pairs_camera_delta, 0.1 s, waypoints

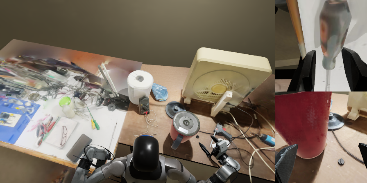R 394 282 893, -45 -55 71, 89 -33 31, 82. L -193 401 970, 1 41 91, -97 -20 10, 31. Camera 1043, 0 -57 -82

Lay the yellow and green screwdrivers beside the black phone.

R: position x=+0 y=+0 z=+0 | L: position x=+1 y=-7 z=-13 rotation rx=-0.7 ry=+0.5 rz=+0.4 grip=-1
